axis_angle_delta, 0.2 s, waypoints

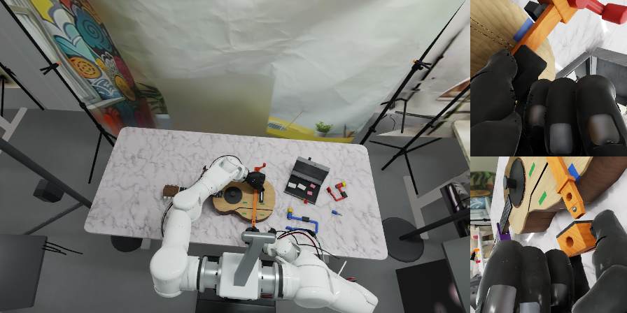R 260 -55 79, 50 -2 -86, -4 -100 0, 28, tips 18 -133 209, 30 -157 194, 12 -122 113, 25 -126 115, 25 -115 98. L 517 -69 88, 15 3 -99, -3 -100 -3, 15, tips -9 153 187, 1 165 190, -9 130 109, -4 126 98, 9 126 85. Camera -80 13 1416, 50 3 -87, 7 -100 0

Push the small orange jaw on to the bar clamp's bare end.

right position: 0.8 -0.4 -0.1; rotation: -0.47 -0.02 -0.88 0.9; gripper: 0.0; thumb: 0.0 0.0 0.0; index: 0.0 0.0 0.0
left position: 0.0 0.0 0.0; gripper: 0.0; thumb: 0.0 0.0 0.0; index: 0.0 0.0 0.0
